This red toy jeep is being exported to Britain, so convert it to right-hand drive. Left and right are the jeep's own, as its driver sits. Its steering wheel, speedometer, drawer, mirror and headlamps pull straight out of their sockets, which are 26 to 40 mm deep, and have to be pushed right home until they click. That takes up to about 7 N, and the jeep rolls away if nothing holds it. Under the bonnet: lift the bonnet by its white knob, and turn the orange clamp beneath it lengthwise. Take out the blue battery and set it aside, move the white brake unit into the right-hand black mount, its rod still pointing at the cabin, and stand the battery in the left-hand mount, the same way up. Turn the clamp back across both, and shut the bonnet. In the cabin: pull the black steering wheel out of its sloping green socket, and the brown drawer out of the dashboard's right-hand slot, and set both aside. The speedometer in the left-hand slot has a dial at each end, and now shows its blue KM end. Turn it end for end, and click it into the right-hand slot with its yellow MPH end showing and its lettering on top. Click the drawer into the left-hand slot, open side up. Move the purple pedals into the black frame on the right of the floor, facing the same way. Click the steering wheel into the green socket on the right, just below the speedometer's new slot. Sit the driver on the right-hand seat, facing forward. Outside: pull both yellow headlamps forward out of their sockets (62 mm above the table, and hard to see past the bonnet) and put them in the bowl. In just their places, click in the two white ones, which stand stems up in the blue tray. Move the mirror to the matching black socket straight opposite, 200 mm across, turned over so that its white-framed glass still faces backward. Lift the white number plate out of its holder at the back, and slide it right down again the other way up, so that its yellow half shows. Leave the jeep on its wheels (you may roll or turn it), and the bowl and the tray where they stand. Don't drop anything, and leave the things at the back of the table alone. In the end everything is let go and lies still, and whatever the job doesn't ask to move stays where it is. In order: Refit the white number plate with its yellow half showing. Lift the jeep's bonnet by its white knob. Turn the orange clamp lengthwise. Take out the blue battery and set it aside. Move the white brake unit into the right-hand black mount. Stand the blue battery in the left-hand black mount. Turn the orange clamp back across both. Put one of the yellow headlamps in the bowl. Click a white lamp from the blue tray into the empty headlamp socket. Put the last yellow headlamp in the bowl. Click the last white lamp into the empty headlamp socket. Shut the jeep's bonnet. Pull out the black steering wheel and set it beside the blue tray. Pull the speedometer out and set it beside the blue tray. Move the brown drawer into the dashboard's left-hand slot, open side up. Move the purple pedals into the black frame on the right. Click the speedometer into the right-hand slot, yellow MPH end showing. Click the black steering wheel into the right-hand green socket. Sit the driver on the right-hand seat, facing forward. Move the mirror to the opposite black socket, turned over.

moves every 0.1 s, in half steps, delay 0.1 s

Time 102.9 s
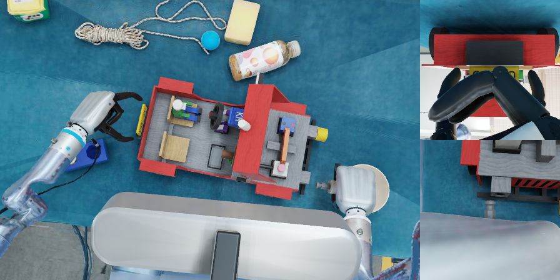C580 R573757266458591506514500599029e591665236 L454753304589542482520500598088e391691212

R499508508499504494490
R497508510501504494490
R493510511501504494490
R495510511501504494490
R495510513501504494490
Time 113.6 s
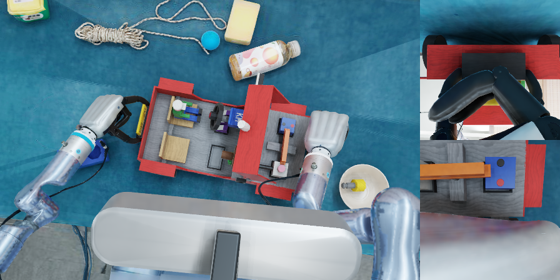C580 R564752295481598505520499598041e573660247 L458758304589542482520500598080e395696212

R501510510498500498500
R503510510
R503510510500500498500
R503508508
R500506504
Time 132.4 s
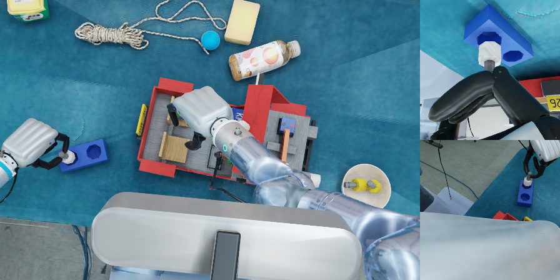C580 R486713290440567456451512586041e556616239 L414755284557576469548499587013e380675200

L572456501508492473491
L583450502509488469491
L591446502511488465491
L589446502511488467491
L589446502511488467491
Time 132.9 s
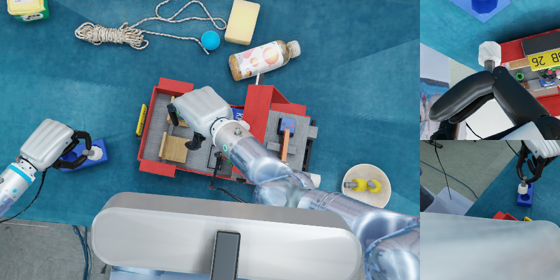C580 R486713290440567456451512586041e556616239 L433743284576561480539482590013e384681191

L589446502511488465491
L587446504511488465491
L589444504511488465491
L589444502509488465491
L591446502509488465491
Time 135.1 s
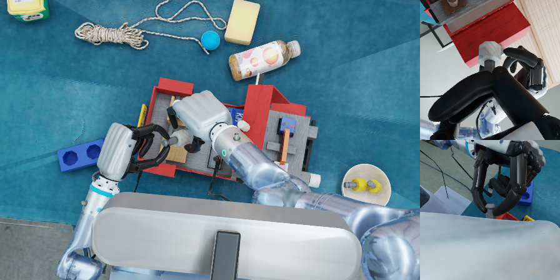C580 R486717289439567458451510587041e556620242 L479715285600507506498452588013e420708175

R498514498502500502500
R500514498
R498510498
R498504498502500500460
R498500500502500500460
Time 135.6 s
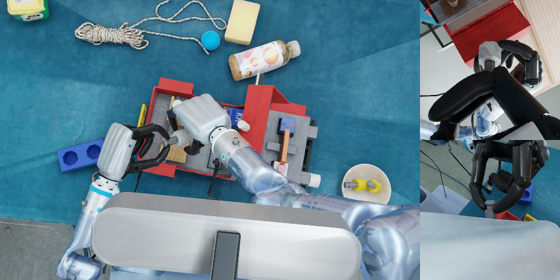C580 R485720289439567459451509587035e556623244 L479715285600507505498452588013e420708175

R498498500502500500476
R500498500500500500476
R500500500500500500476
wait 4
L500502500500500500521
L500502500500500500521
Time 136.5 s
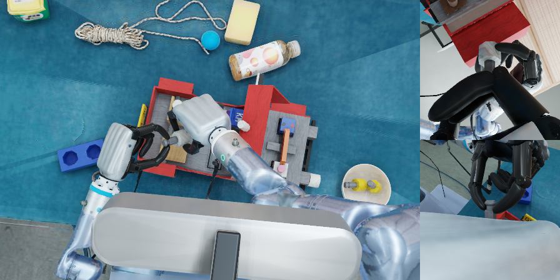C580 R485720289439568460452508587029e555623244 L479715285600507505498452588013e420708175

L500502500500500500514
hold
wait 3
L489490495
L481486492
L477486492
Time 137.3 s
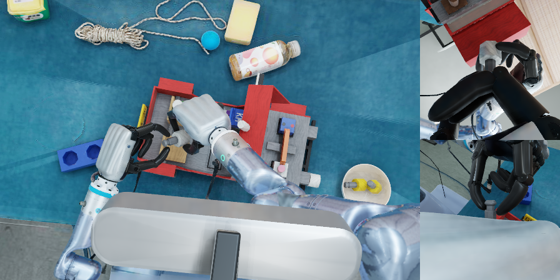C580 R485720288439568459452508587029e555623244 L477714284600507505499452588023e419707174

L486492495
L488492497e476490500
L488492497e474488500
L489490495
L489492495
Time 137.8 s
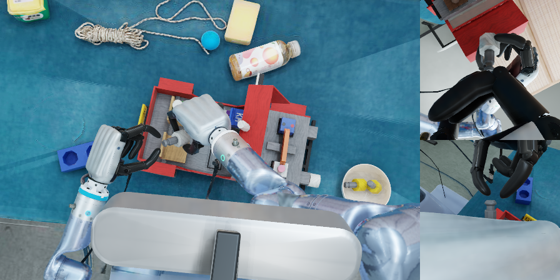C580 R485720288439568459452508587029e555623244 L474712283600507506498452588023e414705173

L487492495
L487492495
L492494497
L496496498
hold
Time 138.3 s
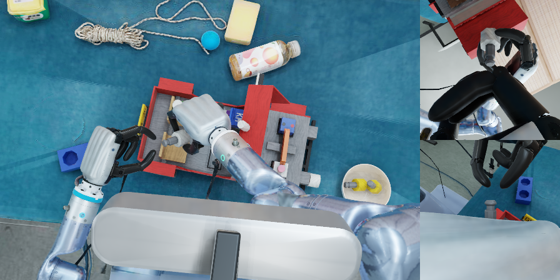C580 R485720288439568459452508587029e556622243 L472711283600507505499452588023e412703173

hold
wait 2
R520478502496504498490 L499500508490502505540
R540456502494510497490 L500502518483504508540
R531466505496508496490 L501502514489504507540
R530470499494506497490 L493514515487504507533
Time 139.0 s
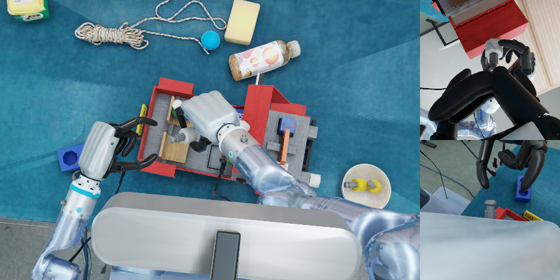C580 R490714289438568460455511589029e557616239 L472711285599511503502459591068e408702176

R542460500491510495490 L486522519483504510522
R553444507493514495490 L480528526479506512509
R530466499496508498490 L490518517487504507500
R536472499496508496490 L486524517487504509500
R552470497491510493490 L480532522483504510500
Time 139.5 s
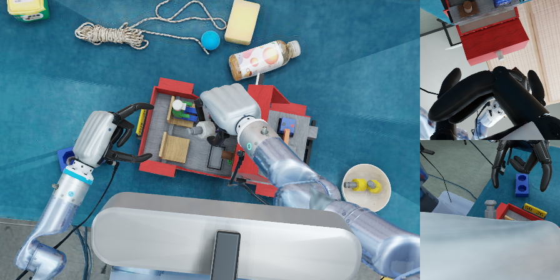C580 R500705289438568461463518591029e558606230 L468716289599517497507472596087e399699184

R561456504491514493490 L471540529479506514500
R534472503495508494490 L484526518487504509500
R538486500495510492490 L482526518489504509500
R558492501493514489490 L478534522483504510500
R573488505495516486490 L471542529479506514500
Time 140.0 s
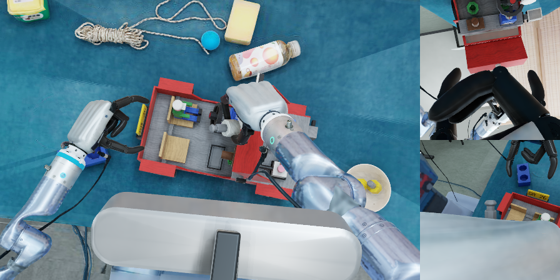C580 R512700290439570463472525593029e555600222 L464722294597523491512485598087e391693194

R542492502497510490490 L482526518487504509500
R542502500497510490490 L483536516491504509500
R556512501495512484490 L482554520489504509500
R573516503494516482490 L474564525485504511500
R542510502497508488490 L485538515491504507500
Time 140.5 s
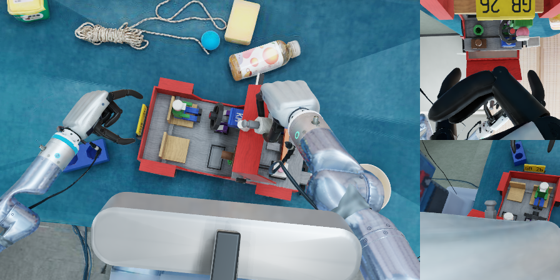C580 R529700291444576467488532594029e548598219 L457734301594530484517500599087e386685207

R544510502497510488490 L491540511
R558514503497512484490 L493556511500504504500
R573518503494514482490 L489572511499504506500
R542510502497508488490 L497542506
R544510500497510488490 L500534504502502502500
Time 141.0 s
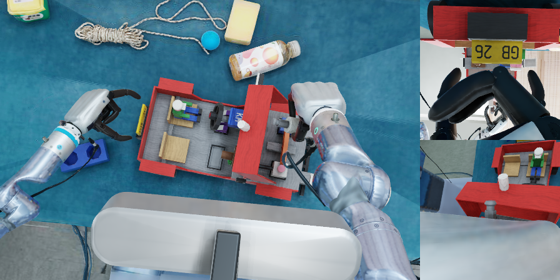C580 R542704292450581469501535594029e541599220 L454746303593533482519502598087e387686214

R558514501497512484490 L500538504
R573518503494516480490 L498548502502502502500
R544510502497510488490 L500530502
R546510500497508488490e489512513 L504510500
R560514502497512484490 L504500500e506508495
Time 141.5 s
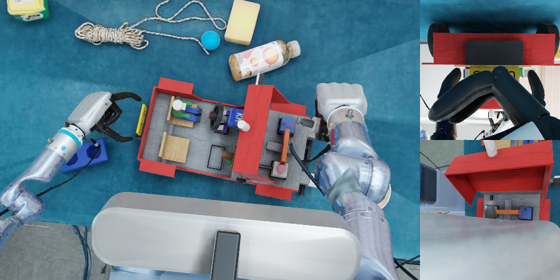C580 R554707292457586472514537592029e535603224 L454753304592534481520500598087e390689215

R576518501494514480490 Le503508494
R546512500497510488490 L500506500
R546514500497510488490
R560518502497512484490
R574522501496516482490
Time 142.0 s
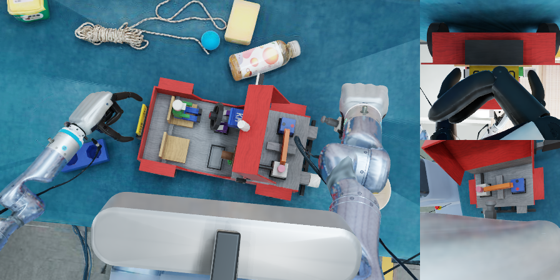C580 R567710293465590472526538589029e531608228 L454753304592534481520500598087e390690215

R546514500497510488490
R536528501501506490490
R541544504507504489490
R548556501507506487490
R528564503511500491490
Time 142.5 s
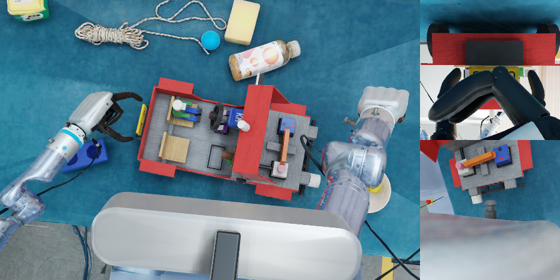C580 R581719293475594476538532587029e528618236 L454753304592534481520500598087e391690215

R510572503514494495490
R502574502516492497490
R502544504510494497490
R498544502510494497490e492546517
R495558507516490499490e490566521
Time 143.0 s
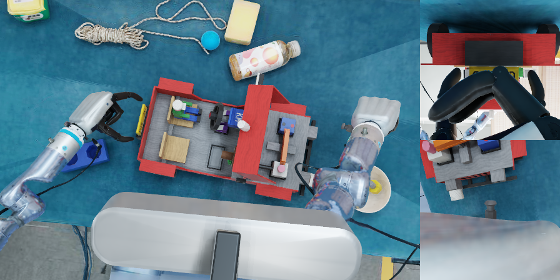C580 R582734295479597487534520592029e528631243 L454754304592534481520500598087e391690215

R493576495514486497490
R498546498508492497490
R496544500510494499490
R497550508514492499490
R496558498510492499490
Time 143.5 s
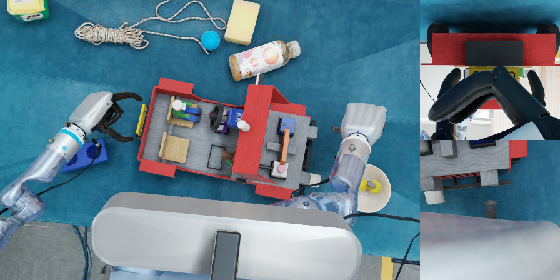C580 R581749295481598494526510596029e527646247 L454754304592534481520500598087e391690215

R496542502510494499490
R498528500508496499490
R496522500506496499490
R494520503506496499490
R492518503
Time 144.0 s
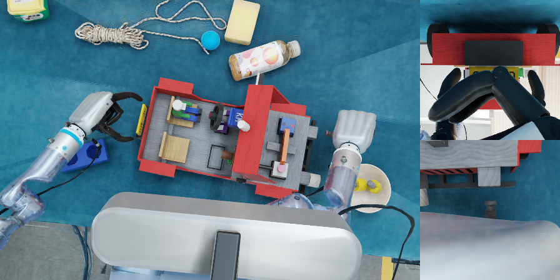C580 R580756295482598499521505598029e527657247 L454754304592534481520500598087e391690215

R494514501504500500490
R496512502504498500490
R496512500e510514503
R496512502504498500490
R494510505
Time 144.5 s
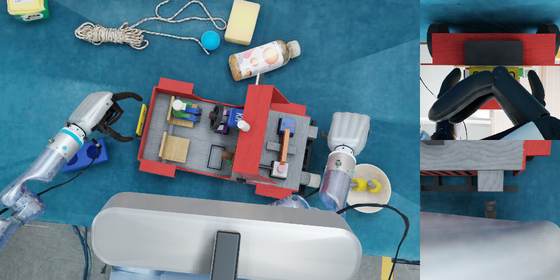C580 R578760296482598501519502598029e527662247 L454754304592534481520500598087e391690215

R498506500
hold
hold
hold
L506506497
L512512497
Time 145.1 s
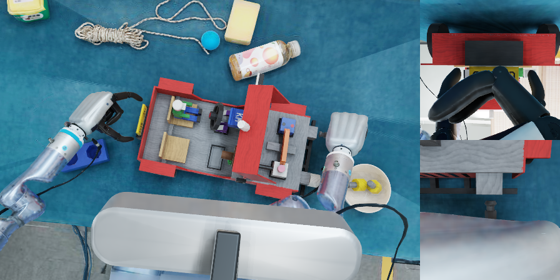C580 R577761296482598503519501598029e527664247 L455754304592534481520500598088e391691215

L512514497
L504508500
L504506500
L508508499
L512510499
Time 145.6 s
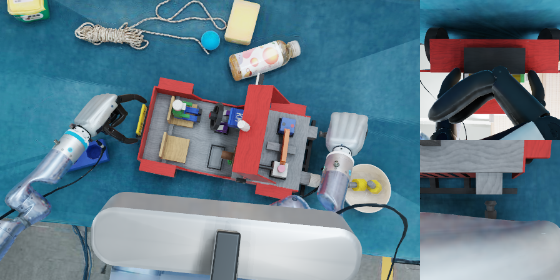C580 R577761296482598503519501598029e527664247 L457757303592534481520501598088e393693214

L510510499
L506506499
L502502500502498500460
L500500500502498500460
L500500500500500498460
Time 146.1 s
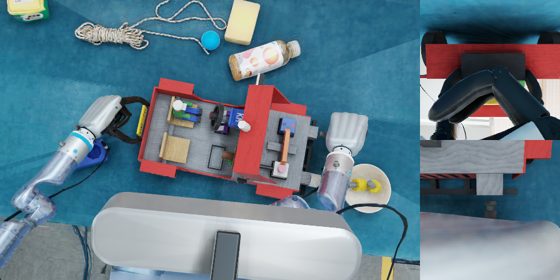C580 R577761296482598503519501598029e527664247 L459758303592534482519500598080e394695214

L498500500500500500460
L498500500500500500460
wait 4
R496500500
R492500501502498500490
R488500501
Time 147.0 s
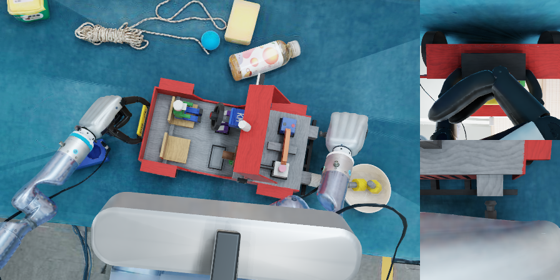C580 R577761296482598503519500598029e527664247 L458758303592534482520500598080e394695214

R490502501
R490502501
R488502501e509490505
R484500503e509488505
R484498505
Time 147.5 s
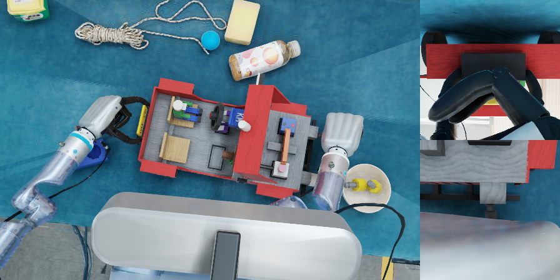C580 R575761296483598503519500598029e526663246 L458758303592534482520500598080e394695214

R488502505500502500490
R485506511
R481508512500502500490
R482504506500500500490
R500500500500500500490
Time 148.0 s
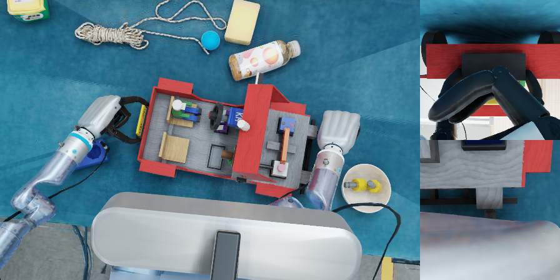C580 R573762297484599503521500598029e526663246 L458758303592534482519500598080e394695214

R500500500
hold
hold
hold
hold
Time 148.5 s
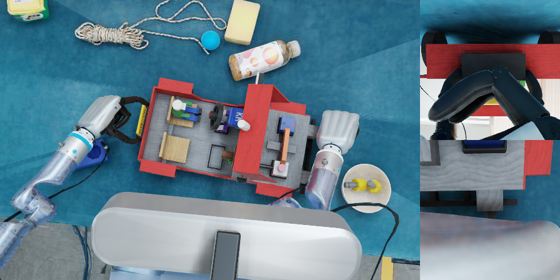C580 R573762297484599503521500598029e525663246 L458758303592534482519500598080e394695214

hold
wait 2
R494500501
R488498501500498502490
R486498503
R488498503500498502490
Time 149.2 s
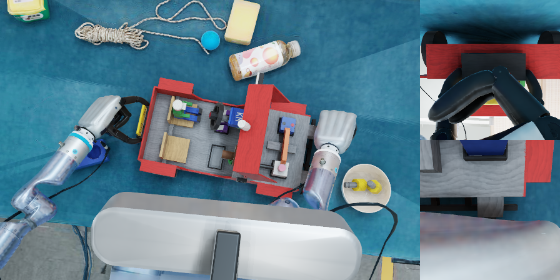C580 R571762298483599503520500598029e525662246 L458758303592534482519500598080e394695214

R486498503e509490505
R486498503e509488505
R492500503
R491502507
R489500507
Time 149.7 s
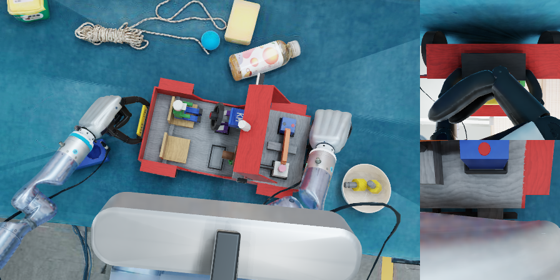C580 R569762298483598503519501598029e525661246 L458758303592534482519500598080e394695214

R500500500
R500500500500500500490
hold
hold
hold
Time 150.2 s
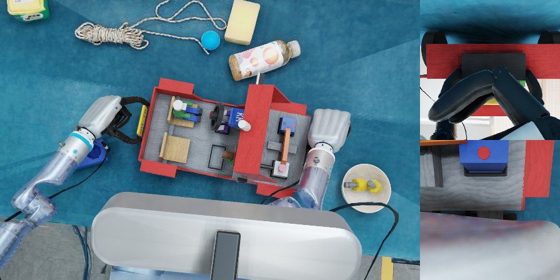C580 R568762298483599503519500598029e525661246 L458758303592534482519500598080e394695214

hold
R502500500500500500521
R502500500500500500521
R502500500500500500517
R502500500500500500505
hold
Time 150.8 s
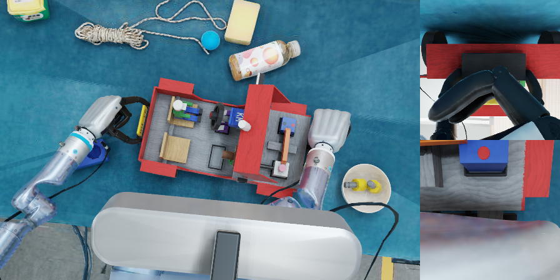C580 R568762298483599503519500598039e524660246 L458758303592534482519500598080e394695214

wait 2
R492476503
R484452503
R469430507502500498500
R464424501504502496500
R454414500505504493500
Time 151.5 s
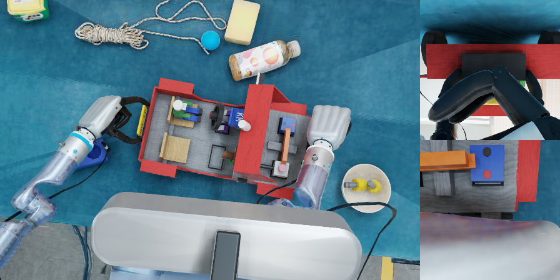C580 R565752298485599503520500598039e520651244 L458758303592534482519500598080e394695214

R450406499505504491500e452420456
R442402499505504493489e457416448
R441404495505506493489
R439406496502508498495
R437408494498508500500
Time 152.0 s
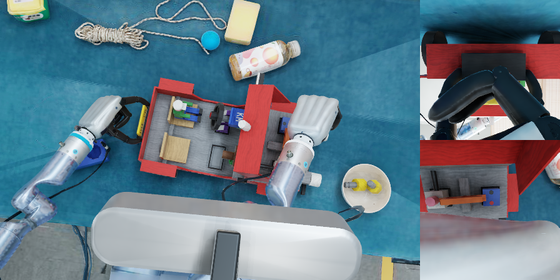C580 R553728298495600506523495597035e510632232 L458758303592534482519500598080e394695214

R434406498494510505500
R432408498493512509500e535416463
R421418497489514513500e553428485
R417428494487512513500
R421468491488508517500
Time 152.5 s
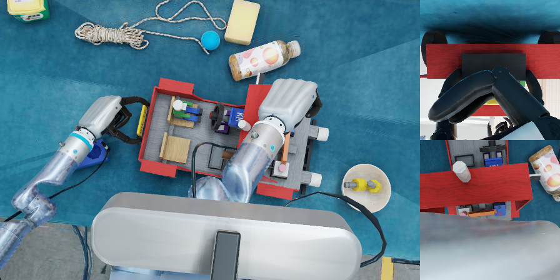C580 R534703297494600496530505595034e513614222 L458758303592534482520500598080e394695214

R435502490490502517500
R447516491491500513500
R455510496493498509500
R476508496494498505500e509504513
R484512496496500504500e509504513
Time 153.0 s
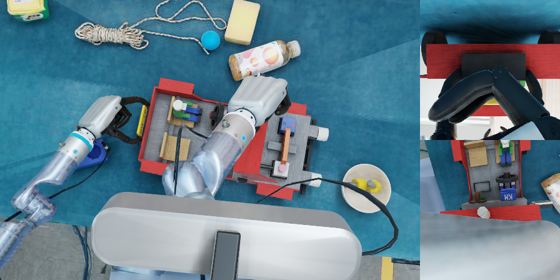C580 R522704296484598489529515595034e516612223 L458758303592534482520500598080e394695214

R482514498496498504500
R480514498496498504500
R484512498498498504500
R486512497498498504500
R486512495
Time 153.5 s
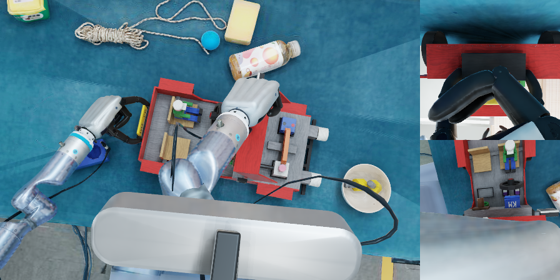C580 R519706296481597488528517595034e517613225 L458758303592534482520500598080e394695214

R486510497496498502500
R486510497496498504500
R492508497
R494506497
R496504498
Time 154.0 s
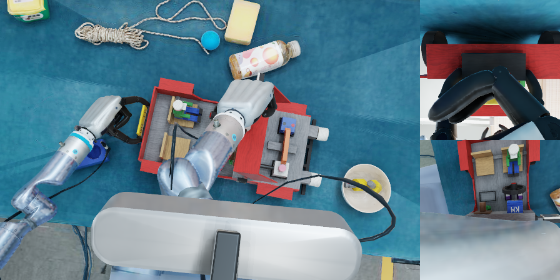C580 R517708296479597486526519595034e517614226 L458758303592534482520500598080e394695214

R496502498
R496502498
R496502498
R496502498
R498502496
R498502496
R498502498
R496500498
R496500498
R496500498
R496500498
R496500498
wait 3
R500512498
R500522496500498498500
R503530494
